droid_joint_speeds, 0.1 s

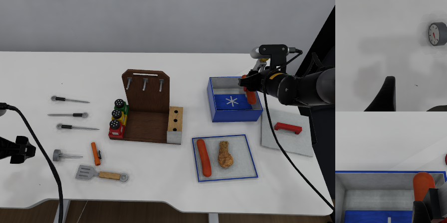R joints 8 111 -51 11 -17 -7, 464 -257 142, 76 4 -65, 5 -100 0, 34. L joints 17 68 -24 -10 30 26, 216 347 158, 34 -1 -94, -1 -100 1, 80. Camera 9 -10 634, 56 1 -83, 2 -100 0

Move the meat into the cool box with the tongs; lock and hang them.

[0.00, 0.00, -0.01, 0.01, 0.01, 0.00, 0.72, 0.00, 0.00, 0.00, 0.00, 0.00, 0.00, 0.20]
